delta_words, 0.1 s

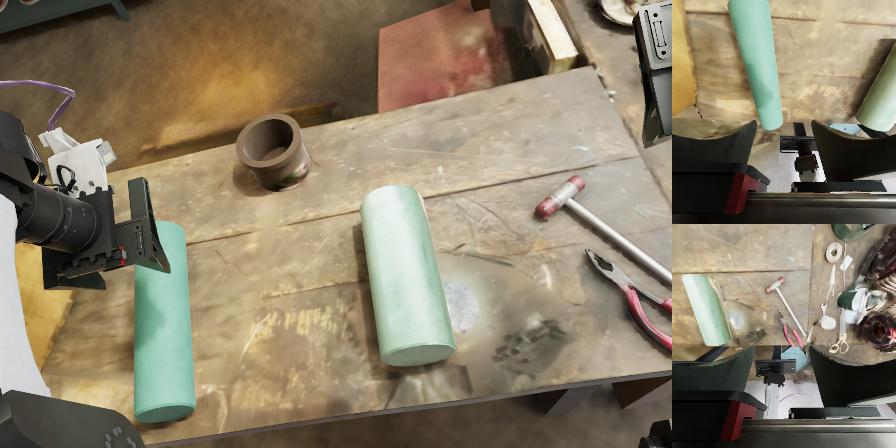R 246 385 294, -4 88 46, 100 0 7, 87. L -372 482 256, -2 96 29, 99 -2 15, 87. Camera 701, -19 84 50, 98 22 0

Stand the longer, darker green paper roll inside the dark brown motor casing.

L left 22 down 29 away 3 tipnear 3
